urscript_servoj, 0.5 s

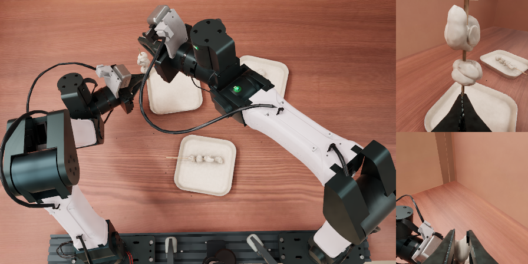R joints 40 103 81 10 -16 -3, 407 137 309, 55 80 -21, 82 -57 -1, 14. L joints 10 115 42 54 63 17, 423 172 118, 58 -81 -13, -81 -58 0, 1. Camera 19 28 894, 31 1 -95, -2 -100 -2
servoj([0.6932, 1.8054, 1.4117, 0.1711, -0.2844, -0.0520]) # right
rq_move(217) # right
servoj([0.1666, 1.9991, 0.7309, 0.9465, 1.1031, 0.2949]) # left
rq_move(252) # left

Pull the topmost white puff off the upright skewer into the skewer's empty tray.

servoj([0.6083, 1.8705, 1.3487, 0.0969, -0.3519, -0.1482]) # right
rq_move(223) # right
servoj([0.1663, 2.0072, 0.7229, 0.9414, 1.1034, 0.2981]) # left
rq_move(255) # left
